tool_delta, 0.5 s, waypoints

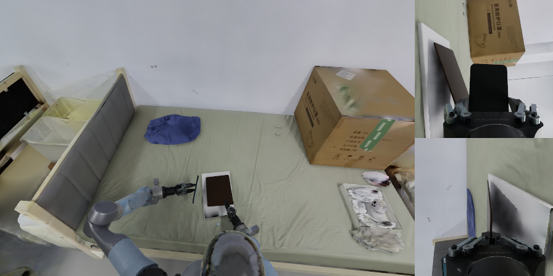R 130 1148 536, -34 26 90, 4 96 -26, 4. L -49 1087 598, 98 4 20, 6 -99 -10, 71. Camera 1233, 2 74 68, 100 -2 0

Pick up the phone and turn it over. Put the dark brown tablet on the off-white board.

R497493505502499500496 L497502494497506487479
